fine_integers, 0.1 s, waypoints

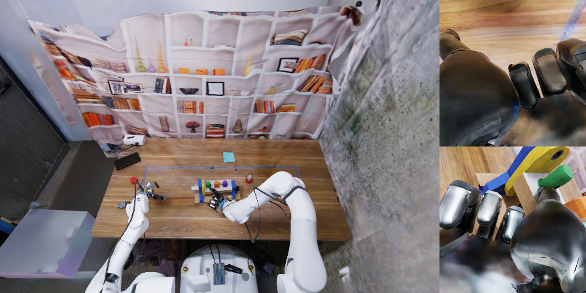R 543 52 99, 90 43 -11, 11 2 99, 27, tips 43 -149 238, 44 -186 237, 36 -146 143, 59 -145 137, 72 -151 119. L 525 351 97, 1 -30 -95, 80 57 -17, 92, tips -56 123 225, -58 232 222, -21 159 126, 2 160 127, 18 171 111. Camera -65 37 1289, 62 -3 -78, -2 -100 2
54311,5174,9922,10550,16129,14814,2706,4304,-14859,23781,4417,-18551,23716,3604,-14577,14287,5936,-14541,13746,7180,-15110,11863,52508,35091,9683,13337,26516,-3998,9151,-5629,12305,22523,-5765,23152,22182,-2075,15950,12645,176,15997,12662,1810,17137,11109

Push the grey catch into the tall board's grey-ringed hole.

54307,5117,9956,10597,16200,14704,0,4310,-14847,23782,4421,-18543,23712,3592,-14590,14273,5936,-14541,13746,7180,-15110,11863,51577,40075,8813,12146,27715,-3886,9354,-5620,12330,22529,-5752,23121,22190,-2075,15950,12644,178,15996,12665,1809,17139,11107
